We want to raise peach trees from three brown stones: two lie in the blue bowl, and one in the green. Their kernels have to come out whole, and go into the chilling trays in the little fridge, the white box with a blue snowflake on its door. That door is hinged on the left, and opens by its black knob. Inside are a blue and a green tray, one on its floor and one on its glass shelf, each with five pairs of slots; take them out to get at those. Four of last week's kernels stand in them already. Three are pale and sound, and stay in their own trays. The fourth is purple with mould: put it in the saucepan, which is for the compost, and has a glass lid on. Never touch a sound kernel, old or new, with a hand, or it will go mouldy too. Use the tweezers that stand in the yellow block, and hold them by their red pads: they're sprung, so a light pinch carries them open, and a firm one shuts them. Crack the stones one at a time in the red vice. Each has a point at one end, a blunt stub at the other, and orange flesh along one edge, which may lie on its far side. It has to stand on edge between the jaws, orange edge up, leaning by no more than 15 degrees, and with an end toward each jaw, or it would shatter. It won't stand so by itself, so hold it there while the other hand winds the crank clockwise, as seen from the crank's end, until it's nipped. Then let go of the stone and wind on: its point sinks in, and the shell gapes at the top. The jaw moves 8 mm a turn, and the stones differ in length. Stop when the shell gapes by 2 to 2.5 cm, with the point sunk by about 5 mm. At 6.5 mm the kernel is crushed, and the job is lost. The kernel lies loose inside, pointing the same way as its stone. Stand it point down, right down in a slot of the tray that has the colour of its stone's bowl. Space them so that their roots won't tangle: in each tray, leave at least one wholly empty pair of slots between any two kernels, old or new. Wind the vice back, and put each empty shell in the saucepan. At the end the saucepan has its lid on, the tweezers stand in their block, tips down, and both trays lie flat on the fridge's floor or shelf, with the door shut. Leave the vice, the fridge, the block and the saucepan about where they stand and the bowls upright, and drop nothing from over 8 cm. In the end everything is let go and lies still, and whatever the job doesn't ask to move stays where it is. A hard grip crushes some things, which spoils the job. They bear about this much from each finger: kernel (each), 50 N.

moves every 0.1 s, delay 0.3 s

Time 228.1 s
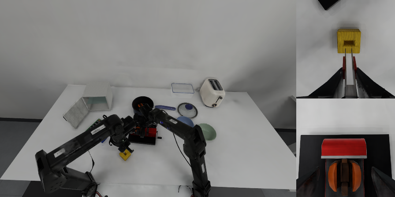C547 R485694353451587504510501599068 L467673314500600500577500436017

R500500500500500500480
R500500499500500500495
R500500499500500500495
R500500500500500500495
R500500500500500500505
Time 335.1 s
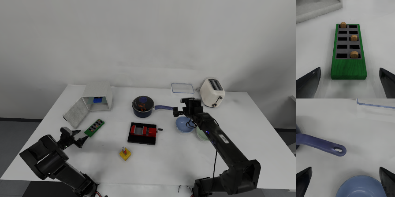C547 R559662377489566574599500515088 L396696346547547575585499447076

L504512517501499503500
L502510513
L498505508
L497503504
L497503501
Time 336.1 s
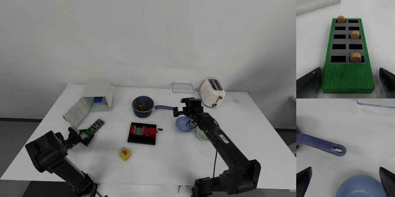C547 R559662377489566574599500515088 L401704353547547575585499447064

L499502500499500501490
L499502500499500501490
L498502500
L499502500
L499496500
L499491500
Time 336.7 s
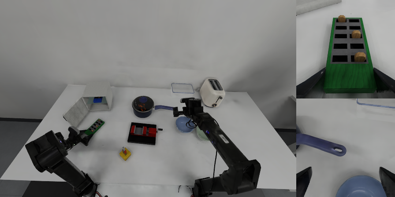C547 R559662377489566574599500515088 L401704353547546575585499447058

L500480500
L502470502
L506472506503495498490
L509481509503489497490
L510489513503484497490
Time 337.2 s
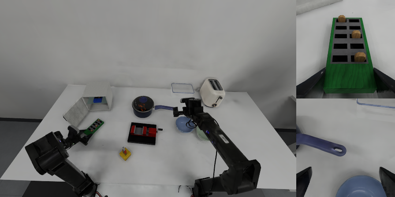C547 R559662377489566574599500515088 L400700353544551574586500448058

L508489517503482498490
L508489519504480498490
L508489519504479498490
L504489513504486498490
L502488512504488499490
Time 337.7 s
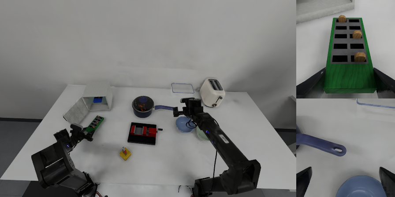C547 R559662377489566574599500515088 L405698357525551582596500471058

L504490513504488499490
L507490513504488499490
L503490509505492499490
L502490508505493499490
L503490509504493500490
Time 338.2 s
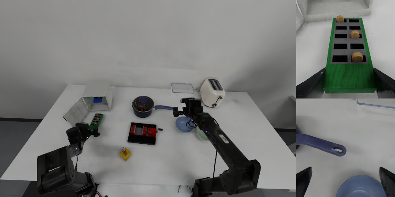C547 R559662377489566574599500515088 L408698362506552585600500493058

L505490510504493500490
L504490510505492499490
L504489511505492499490
L502489508505495499490
L500489506504498499490
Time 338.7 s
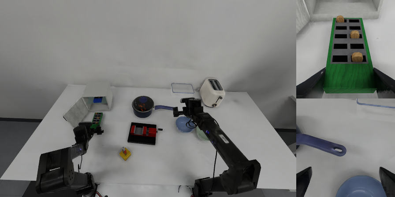C547 R559662377489566574599500515088 L409697364495551586600501506058

L500489506505500499490
L501489506505501499490
L502489506505501499490
L502490505504501499490
L501491504503501500490
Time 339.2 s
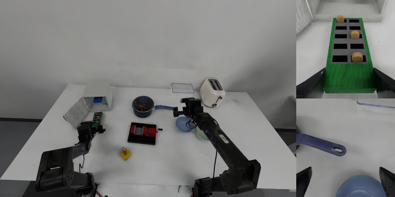C547 R559662377489566574599500515088 L410698365491551585599501510058

L501494503
L501497502
hold
hold
hold
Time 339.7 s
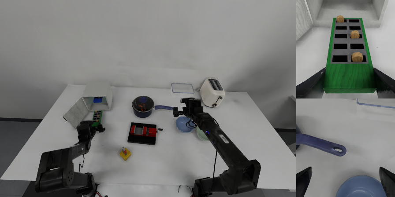C547 R559662377489566574599500515088 L410695366492549587600500509058

hold
L499499509
L498498518500502500490
L497498528
L497499534
L498501521
L498503521
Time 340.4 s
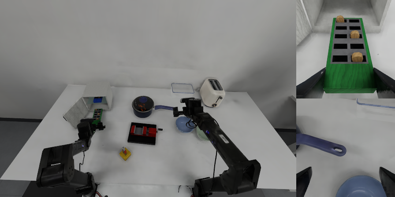C547 R559662377489566574599500515088 L409694372493548588600500508058

L496504529
L496503524
L496504524
L496506530
L497505524
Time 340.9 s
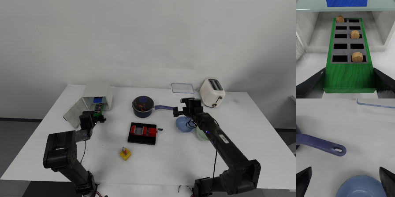C547 R559662377489566574599500515088 L408693386494547588600500507058

L497505523
L497506526
L497506524
L497507519
L497508516
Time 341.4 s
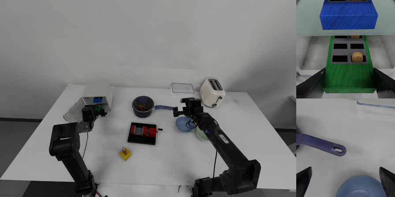C547 R559662377489566574599500515088 L406693400494547588600500507058

L498508513
L499508510
L499507507
L499510503
L499512501
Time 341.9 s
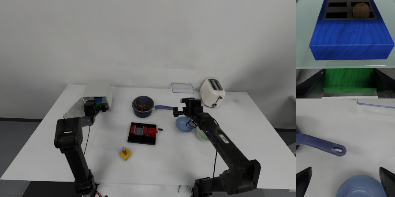C547 R559662377489566574599500515088 L406694409494547588600500507058

L500511500
L500510500
L500510500
L500511499
L499509498
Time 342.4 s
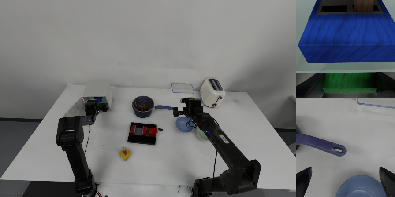C547 R559662377489566574599500515088 L406696410494548588600500507058

L500507498
L500506499
L500506498
L500506498
L500506498
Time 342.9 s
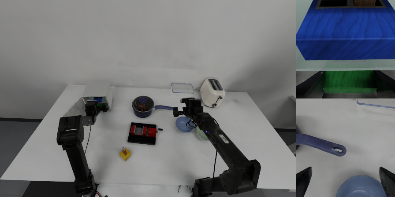C547 R559662377489566574599500515088 L406697410494548588600500507058

L500505499
L500504499
L500503499
L500503499
L500503499
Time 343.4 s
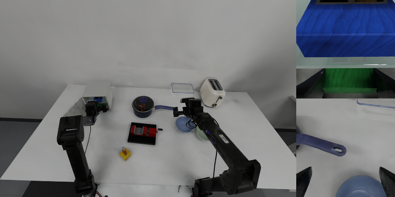C547 R559662377489566574599500515088 L405698410493548588600500507058

L500503498
L500503499
L500503499
L500503499
L500502499
L500502499
L500502499
L500502499499500500519
L500502499499500500519
L500499500501500500513
L501497501
L501497501
L500498501
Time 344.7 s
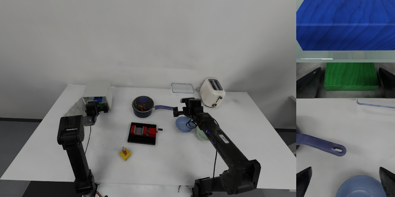C547 R559662377489566574599500515088 L405700409493549587600500508076

L500498501
L500498501
L500498501
L502492488
L503485475
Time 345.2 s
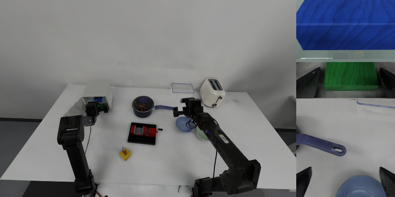C547 R559662377489566574599500515088 L405699409493549587600500508076

L504481468500501500500
L504483466500502500500
L502492476
L503495476498504501500
L505497468497505501500
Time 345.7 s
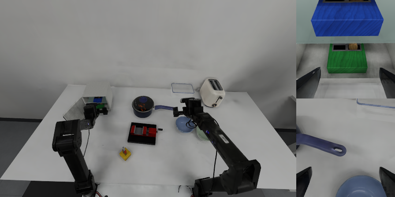C547 R559662377489566574599500515088 L407694398494548587600500507076

L505496462497506501500
L504497475498505500500
L503496475497505500460
L503496468497506501460
L504495462497507501471
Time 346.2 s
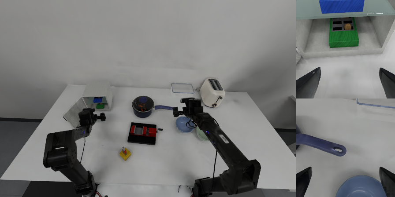C547 R559662377489566574599500515088 L409692385499551586600501500076

L503498475497505501490
L498496475497505501500
L494494469497506501500
L492492463496508500500
L497496475497507500500
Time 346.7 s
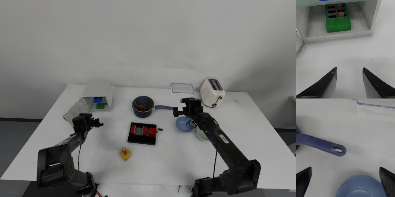C547 R559662377489566574599500515088 L409690371505554584600502492034

L493495477497507500500
L486491474496507500500
L481487471496507501500
L481487472497509501500
L480487473497509500500
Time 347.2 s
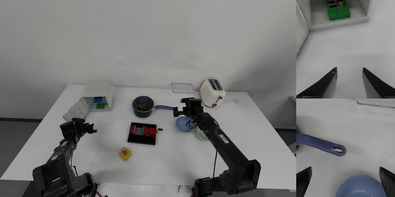C547 R559662377489566574599500515088 L403686358512558581599502484034

L483488478498508500500
L483488479497508500500
L479487478497509500500
L484488481498508500500
L483489487498509499500
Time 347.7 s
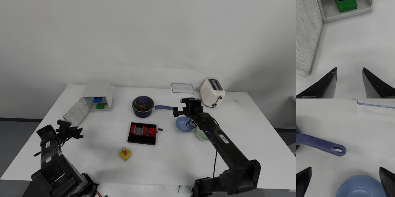C547 R559662377489566574599500515088 L389679346519563576597502474034

L477486492497509499500
L479487493498508499500
L482489503498508499500
L479490513497509499500
L480491514497507499500
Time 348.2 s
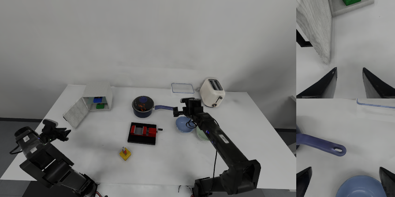C547 R559662377489566574599500515088 L377675342525566571593503464034

L484495516497506498500
L486495518497506498500
L487497517497505499500
L493497512497504498500
L495497509498503498500
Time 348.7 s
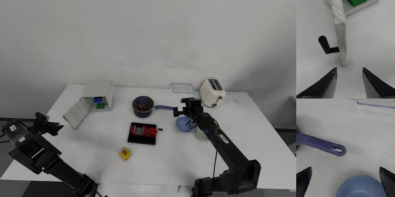C547 R559662377489566574599500515088 L365672351532569565589502454034

L496498507498502498500
L497498506498502498500
L498498505498502498500
L499498504498501498500
L500499504
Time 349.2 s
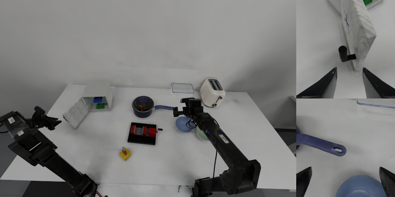C547 R559662377489566574599500515088 L361671357535570562586502450034

L499499504498501498500
L499499504498501497500
L501499501498501497500
L503499499
L503499498
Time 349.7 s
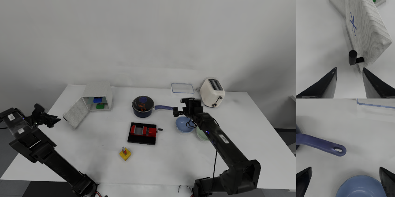C547 R559662377489566574599500515088 L358671360535571561586501448034

L503499498
L503499498
L503499498
L503500499
hold
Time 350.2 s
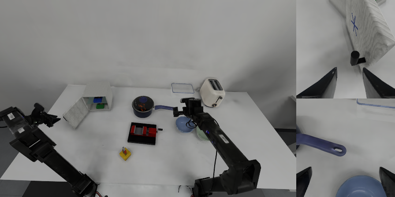C547 R559662377489566574599500515088 L358671360537571560585500448034

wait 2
L504505504500509500500
L506511507501517500500
L511518510500515499500
L516520513500510499500
L512515513501504501500
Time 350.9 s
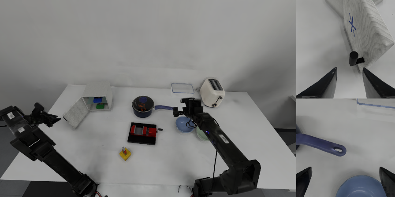C547 R559662377489566574599500515088 L359673362542571556580500440034

L508513511
L502505506
L499498503
L499497501
L500498501
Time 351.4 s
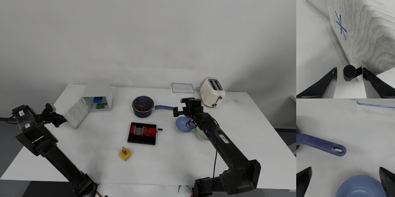C547 R559662377489566574599500515088 L365681366548571551574499433034

L500498501500500500475
L500497500500500500475
L500498500500500500487
L500499500500500500495
L500499500500500500495
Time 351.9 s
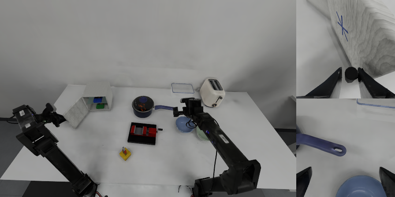C547 R559662377489566574599500515088 L365680367547571552574499433013

L500499500500500500495
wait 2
L507499497501498499490
L514499493501495499490
L521499491502493499490
L523499492502492499490
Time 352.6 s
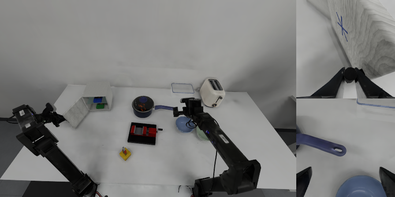C547 R559662377489566574599500515088 L365680366547571552575499434013

L527499494503492498490
L529498495503491498490
L533498498503490498490
L535498500503489497490
L536498504504489497490
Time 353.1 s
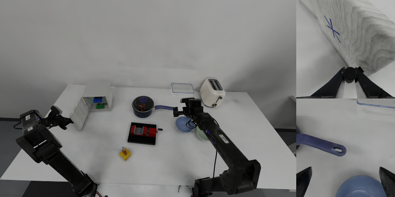C547 R559662377489566574599500515088 L378680361541570558581500442013

L535498507504488498490
L523497506503492498490
L523497509503492498490
L530498512503491498490
L527498511503494498490
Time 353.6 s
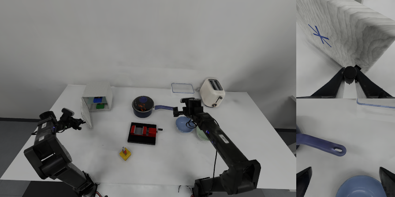C547 R559662377489566574599500515088 L394680362533567566590500455013

L523497514503493498490
L528498518504492498490
L524498517504494498490
L521497519504493498490
L524498524504491499490
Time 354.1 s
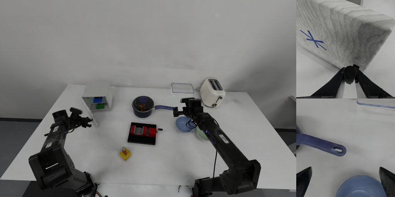C547 R559662377489566574599500515088 L406680367524566571595500468013

L518498520504493499490
L515498523504493499490
L518498529504492499490
L517497534504490500490
L512498531504490500490
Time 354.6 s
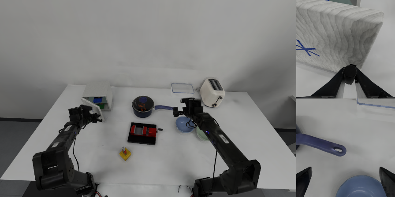C547 R559662377489566574599500515088 L415680376517564575598500478013

L507498521504493500490
L504498518504494500490
L503498518503495500490
L502498518503495500490
L501499514503496500490
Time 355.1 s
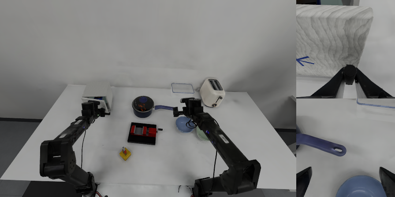C547 R559662377489566574599500515088 L422680387509561578599500489013

L500499512503496501490
L499499511503496501490
L499499511503496501490
L499499511502497501490
L499499511502497501490
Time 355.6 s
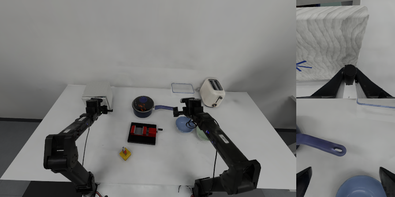C547 R559662377489566574599500515088 L424680393505560580600500494013

L498499508502497500490
L498499505502498500490
L498499504
L498499503
L498499503
